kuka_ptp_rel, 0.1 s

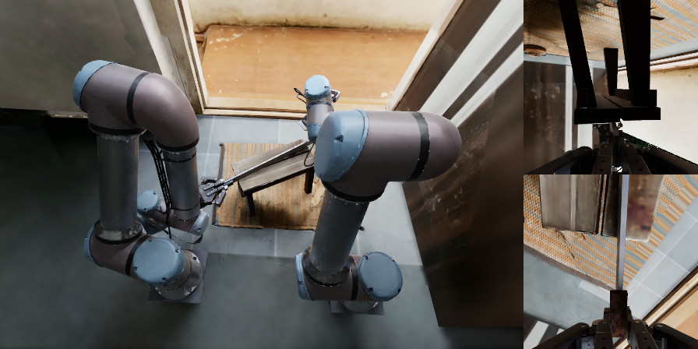R joints 92 -69 116 -149 -109 57, 566 -209 252, 22 -32 -92, 83 56 0, 18. L joints 74 -52 160 -106 -231 181, 327 154 222, 58 -81 0, 81 58 0, 7. Camera -133 19 1153, 47 2 -88, 6 -100 1

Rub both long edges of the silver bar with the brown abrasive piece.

R: GRIP(0.0)
L: GRIP(0.4)
